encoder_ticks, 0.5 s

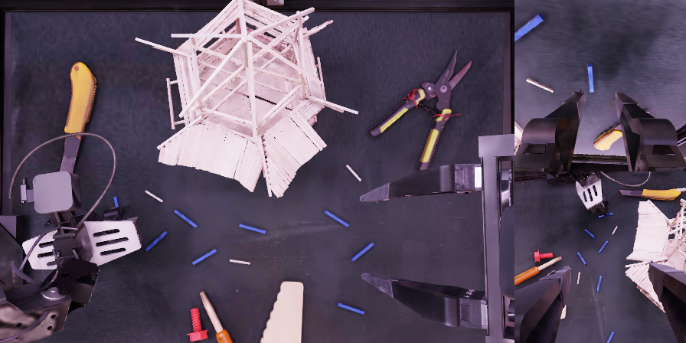R joints -27 -28 25 37 45 -41, 97 -100 350, -3 85 -52, 100 -1 -7, 56. L joints 2 -2 51 34 51 -124, 94 240 35, 42 8 -90, -18 98 1, 31. Camera 146 -8 698, 2 1 -100, -1 -100 -1
1740,1728,2328,2468,2558,1586,56,2071,2020,2630,2440,2630,640,31

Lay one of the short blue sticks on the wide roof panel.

1740,1728,2328,2468,2558,1586,57,2071,2089,2627,2473,2572,591,30
